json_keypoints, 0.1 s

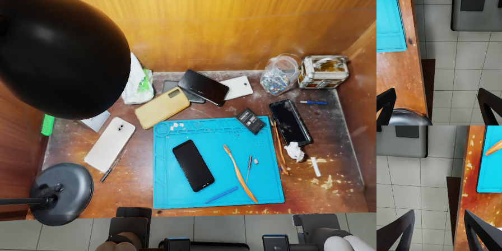R 314 -167 122, -2 1 -100, 100 6 -2, 56. L 305 180 135, 0 0 -100, -100 1 0, 89. Camera 373 69 635, 37 2 -93, 2 -100 -1
{"right": {"points": [316.5, -168.1, 241.8, 276.4, -169.3, 122.6, 351.8, -164.9, 121.1]}, "left": {"points": [304.6, 179.4, 255.3, 250.3, 180.2, 135.1, 359.7, 179.1, 135.4]}}

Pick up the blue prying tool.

{"right": {"points": [337.0, -140.0, 229.4, 295.7, -142.8, 110.2, 373.0, -131.8, 108.7]}}
